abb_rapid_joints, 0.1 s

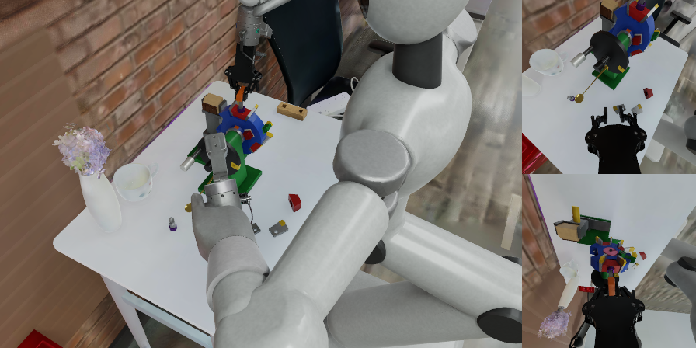R joints 125 35 -125 -98 -125 -31 -58, 412 -88 270, 1 25 -97, -98 -20 -6, 14. L joints -94 83 122 -132 -76 27 -1, 317 146 151, 35 -55 -75, -76 -64 11, 27. Camera -76 710 983, 32 -60 -73, -88 -47 0
T_ROB_R: MoveAbsJ [124.8,34.8,-125.2,-97.7,-125.0,-30.7,-57.7], vmax, fine, tool0;
T_ROB_R: g_MoveTo 13.8;
T_ROB_L: MoveAbsJ [-93.5,82.7,122.3,-131.7,-76.0,27.4,-1.5], vmax, fine, tool0;
T_ROB_L: g_MoveTo 27.2;

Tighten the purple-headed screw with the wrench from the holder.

T_ROB_R: MoveAbsJ [124.3,34.9,-125.4,-98.0,-125.1,-30.7,-57.0], vmax, fine, tool0;
T_ROB_R: g_MoveTo 0.0;
